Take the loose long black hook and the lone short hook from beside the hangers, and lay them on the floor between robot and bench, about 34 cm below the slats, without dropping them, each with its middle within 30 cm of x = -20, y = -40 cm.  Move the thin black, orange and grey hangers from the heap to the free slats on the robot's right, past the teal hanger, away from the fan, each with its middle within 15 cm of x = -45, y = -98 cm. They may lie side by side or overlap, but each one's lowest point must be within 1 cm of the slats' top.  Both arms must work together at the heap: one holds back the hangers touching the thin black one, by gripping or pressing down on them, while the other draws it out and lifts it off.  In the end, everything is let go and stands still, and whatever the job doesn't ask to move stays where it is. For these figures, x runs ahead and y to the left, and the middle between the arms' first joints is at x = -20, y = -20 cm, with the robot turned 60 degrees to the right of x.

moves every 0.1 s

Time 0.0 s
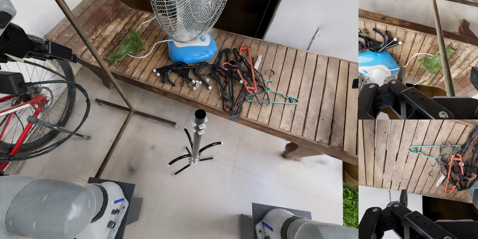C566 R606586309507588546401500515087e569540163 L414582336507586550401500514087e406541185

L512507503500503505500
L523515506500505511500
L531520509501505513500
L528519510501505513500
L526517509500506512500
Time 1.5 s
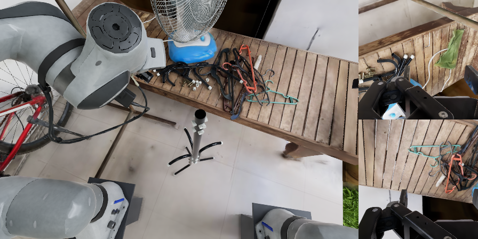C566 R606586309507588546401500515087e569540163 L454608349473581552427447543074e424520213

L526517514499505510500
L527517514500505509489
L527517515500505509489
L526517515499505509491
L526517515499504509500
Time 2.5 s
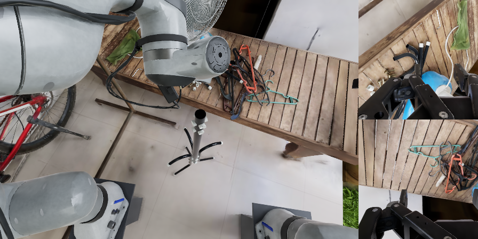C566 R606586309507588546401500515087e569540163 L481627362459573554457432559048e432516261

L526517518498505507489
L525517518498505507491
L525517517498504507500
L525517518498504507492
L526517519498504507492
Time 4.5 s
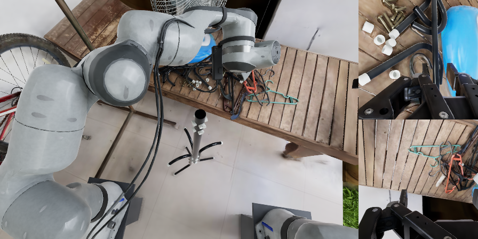C566 R606586309507588546401500515087e569540163 L523661396449570550497440580029e460569310

L507503507499501501500
L506502507498501501500
L506505508
L506507506499500501500
L506503504
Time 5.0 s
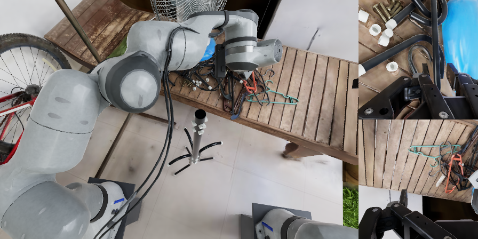C566 R606586309507588546401500515087e569540163 L526664399448570549498442581029e464575310

L505501505499501501500
L504503506
L504504506
L503502503
L502499501
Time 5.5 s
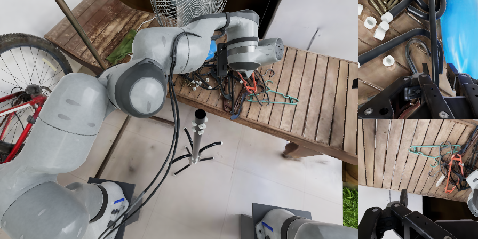C566 R606586309507588546401500515087e569540163 L528665401448570549499443582029e466579309

hold
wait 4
L494507506
L488513511
L486519515
L487519515
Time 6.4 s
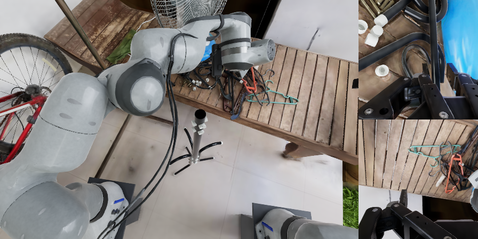C566 R606586309507588546401500515087e569540163 L523670406448570548499443582029e465581311

L492513510
L495510506
L498506504
L498505504
L499503503500500500470
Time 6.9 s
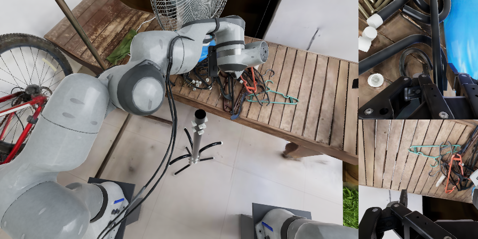C566 R606586309507588546401500515087e569540163 L520673408448570548499443582029e464583312

L500502502500501500470
L501501501500501500474
L501501501500500500483
L500501501500500500487
L500501501500500500488
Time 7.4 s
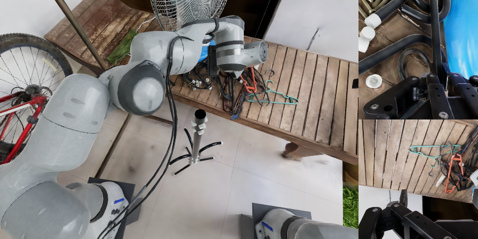C566 R606586309507588546401500515087e569540163 L520674409448570548500443582012e464583312

L495498497501500502488
L490496493501500503490
L486492490501500504490
L487489490501500503490
L491480488500500499490
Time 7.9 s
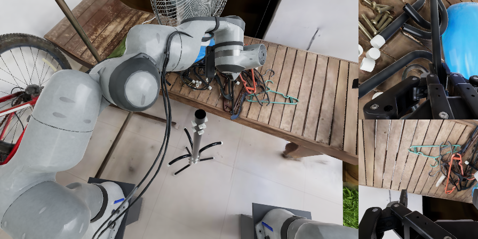C566 R606586309507588546401500515087e569540163 L516671406444567549502442582012e462578312

L497472484499500494490
L499479489499500495490
L498493496
L501509499
L503505500
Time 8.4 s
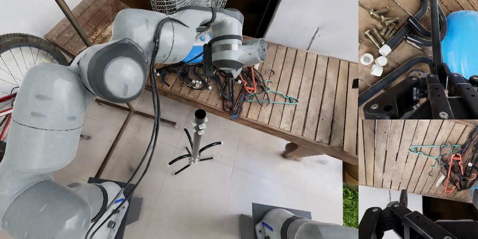C566 R606586309507588546401500515087e569540163 L514665401447570548500443582012e457568312

L502496502
L501497501
hold
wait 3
L496494487500499501490
L491487475
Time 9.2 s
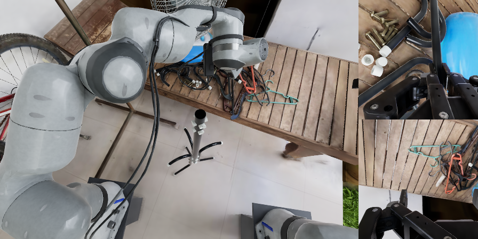C566 R606586309507588546401500515087e569540163 L514664401447570548499443582012e457567312

L486484467499498501490
L482487469499497500490
L479496472498497500490
L479499471498498499490
L478501471498498498490
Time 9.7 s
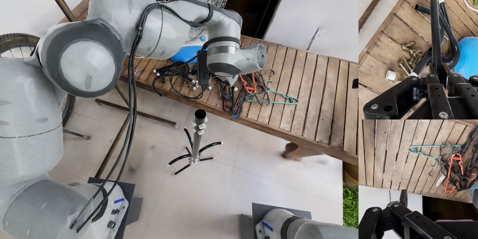C566 R606586309507588546401500515087e569540163 L505659384444571543496445584012e450552307

L476502474498498497490
L475508476498498497490
L475510476498498496490
L475511477497497496490
L475512478497497496490
